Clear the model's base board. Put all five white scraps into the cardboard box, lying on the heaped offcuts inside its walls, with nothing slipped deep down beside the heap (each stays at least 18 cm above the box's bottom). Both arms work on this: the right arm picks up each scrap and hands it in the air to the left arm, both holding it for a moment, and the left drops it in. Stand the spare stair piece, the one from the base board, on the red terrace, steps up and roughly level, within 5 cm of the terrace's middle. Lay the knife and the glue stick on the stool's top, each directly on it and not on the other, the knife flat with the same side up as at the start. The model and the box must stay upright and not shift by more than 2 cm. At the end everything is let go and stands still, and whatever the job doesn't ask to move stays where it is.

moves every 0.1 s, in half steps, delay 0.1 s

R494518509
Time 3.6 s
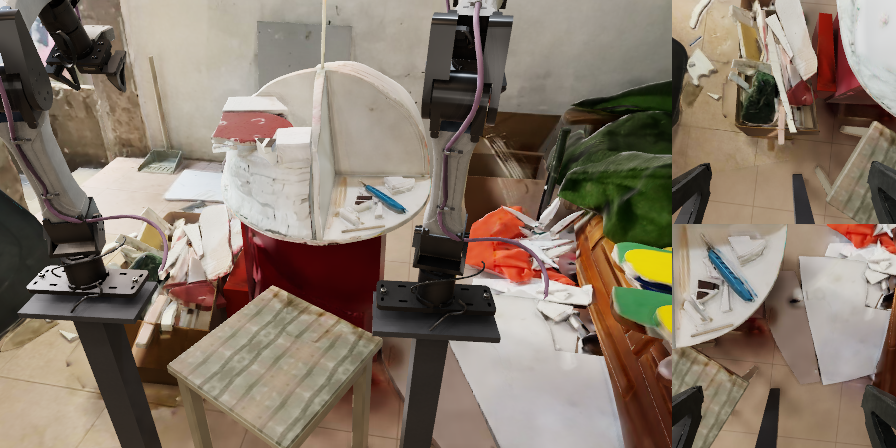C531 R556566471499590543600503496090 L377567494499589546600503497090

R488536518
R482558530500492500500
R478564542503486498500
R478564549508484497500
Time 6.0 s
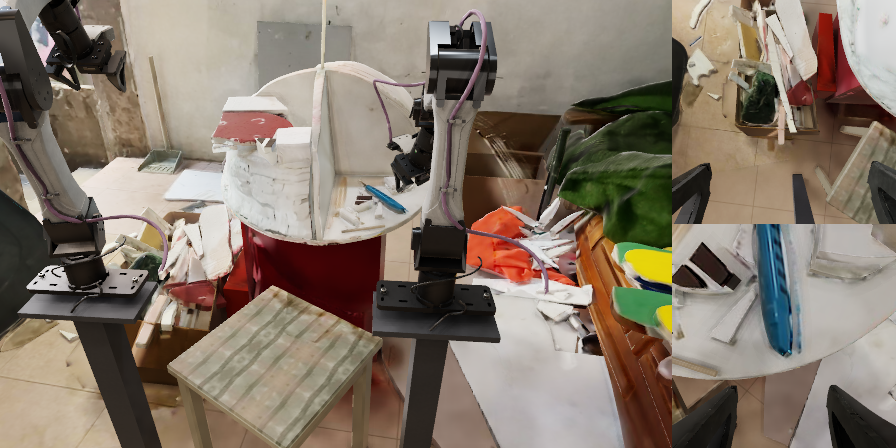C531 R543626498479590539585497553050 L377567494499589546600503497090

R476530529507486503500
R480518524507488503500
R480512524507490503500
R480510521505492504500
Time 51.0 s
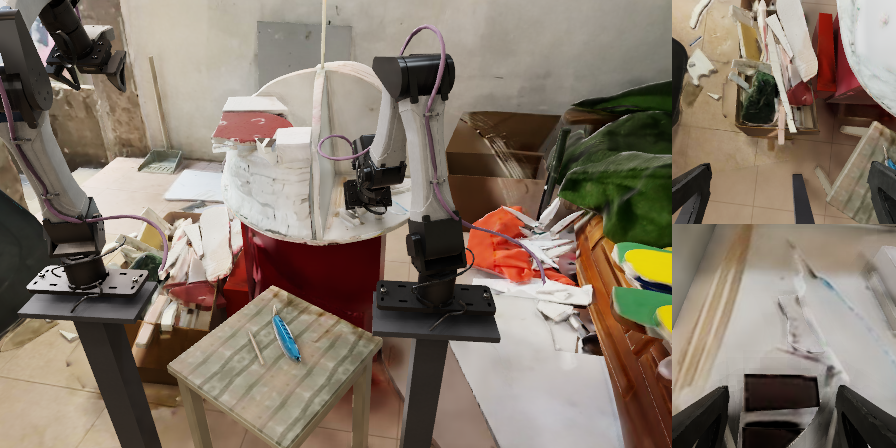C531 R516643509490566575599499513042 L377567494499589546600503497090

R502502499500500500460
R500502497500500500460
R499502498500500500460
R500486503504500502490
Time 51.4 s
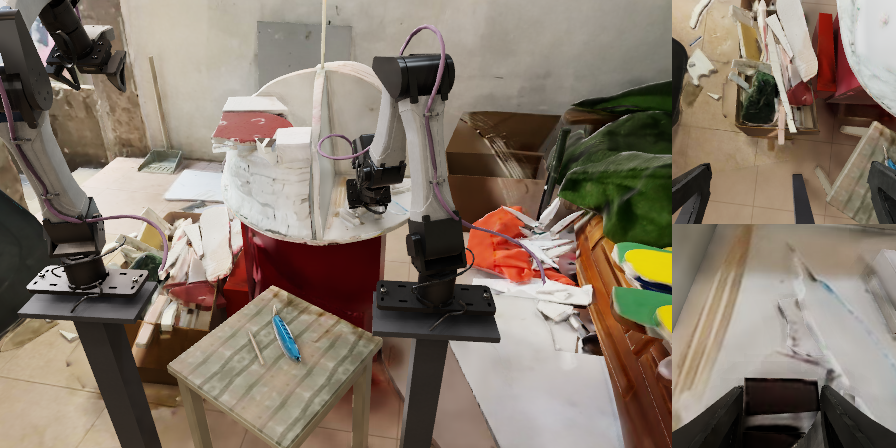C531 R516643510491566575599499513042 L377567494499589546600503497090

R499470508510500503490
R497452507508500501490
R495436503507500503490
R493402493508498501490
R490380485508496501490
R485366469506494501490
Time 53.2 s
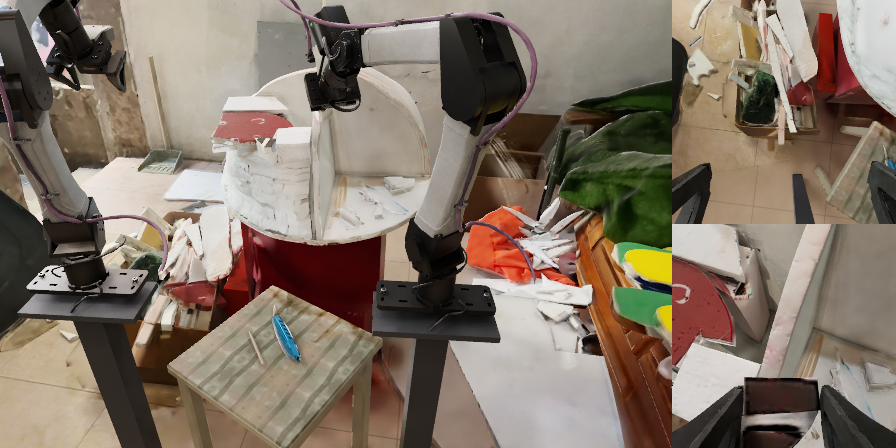C531 R490576494475561575594496535042 L377567494499589546600503497090

R460494506497500495490
R455484512499500498490
R447478522503498500490
R425478533
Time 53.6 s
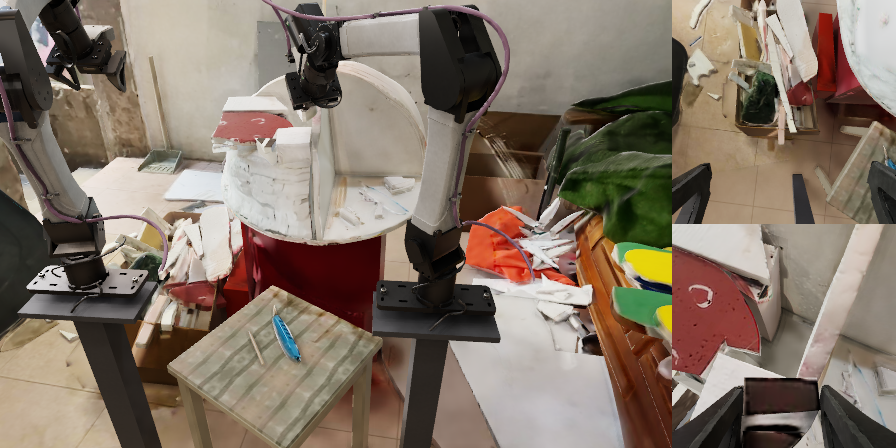C531 R482576497475564573593494537042 L377567494499589546600503497090

R444486522
R446488521503498500490
R444486525503498500490
R428482536504496502490
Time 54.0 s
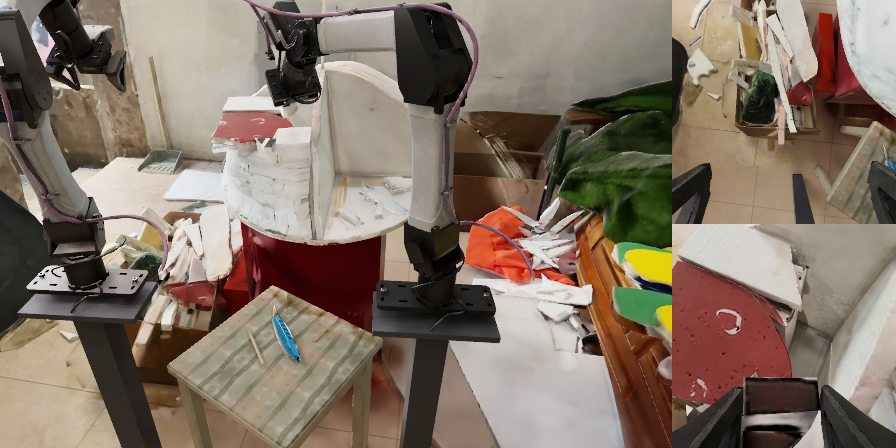C531 R471576502474564573592493539042 L377567494499589546600503497090

R446488523
R446496521500496500490
R443500523
R429498530503496500490
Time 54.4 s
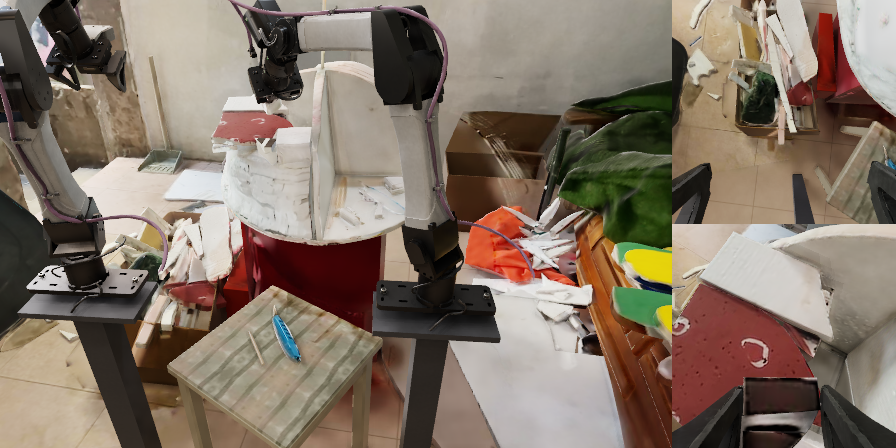C531 R461576508472563572591493541042 L377567494499589546600503497090

R446504521
R462518512
R472518509502498499490
R474518511
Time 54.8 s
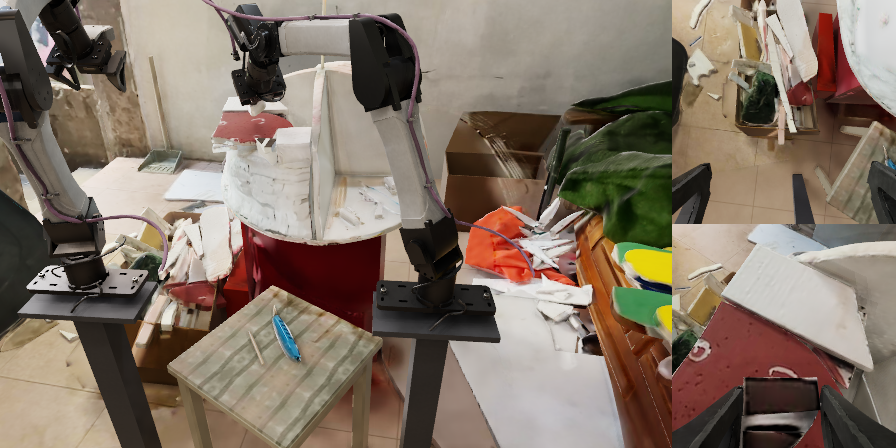C531 R454580511472564571590492543042 L377567494499589546600503497090

R474512511
R479506508506500505490
R485500506506500505490
R488498504506500505490
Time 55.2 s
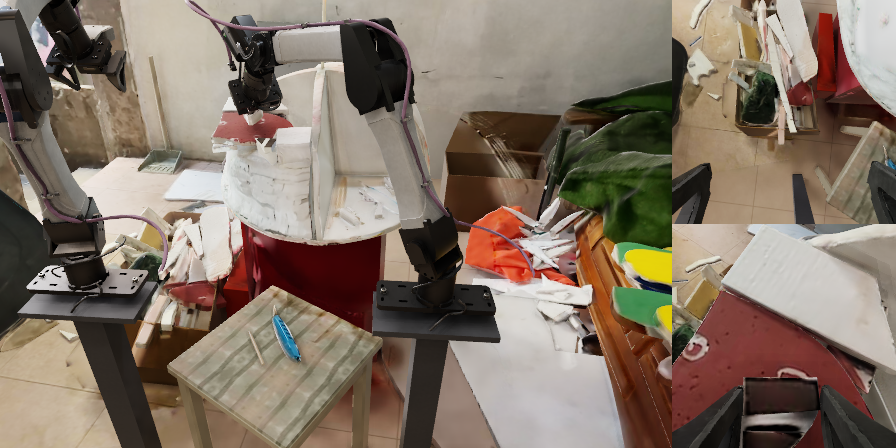C531 R452584512472565571590491544042 L377567494499589546600503497090

R491504501505500504490
R493512500
R494516499
R494516499
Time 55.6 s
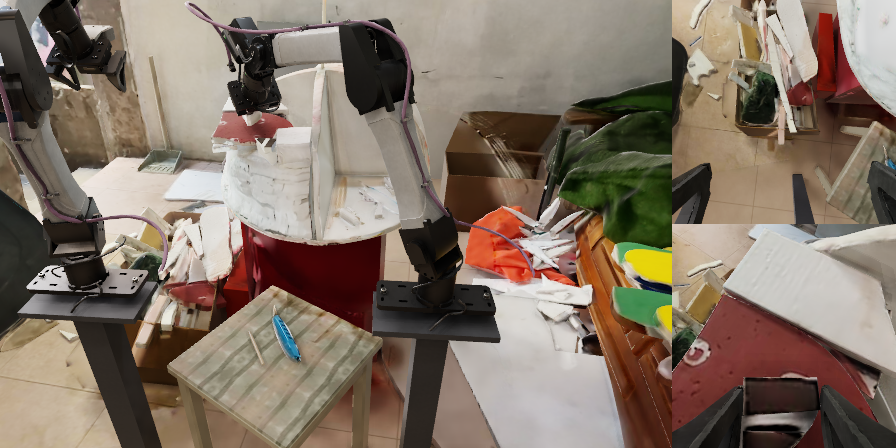C531 R451586512471564571590492544042 L377567494499589546600503497090

R494512499
R493500500
R493494500505500504490
R494494499
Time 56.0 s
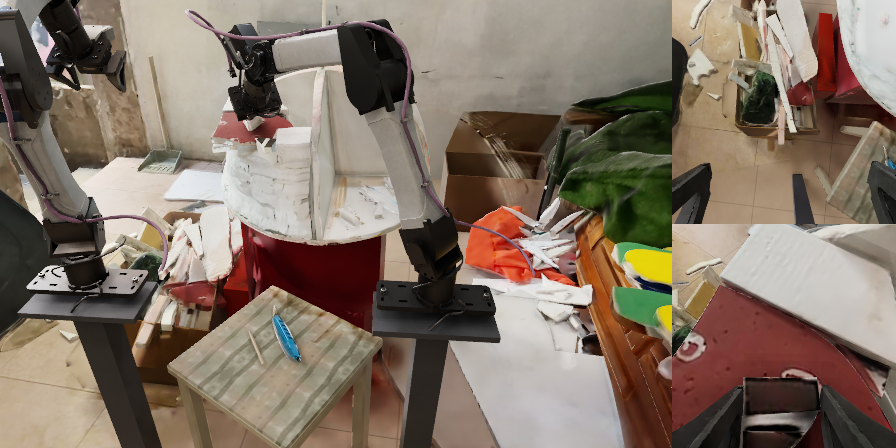C531 R451588513471564571590492544042 L377567494499589546600503497090

R494496499
R496496498
R496496498
R496494498
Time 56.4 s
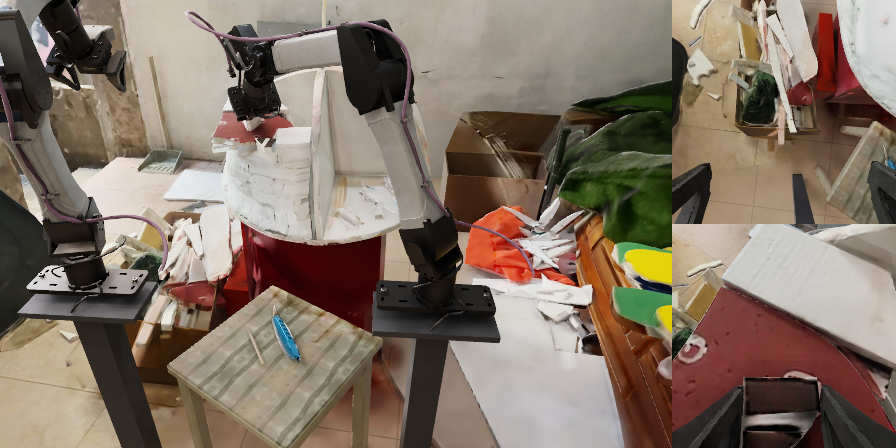C531 R451588513471564572590492544042 L377567494499589546600503497090

R499494498
R500494500
R502494499
R502494499
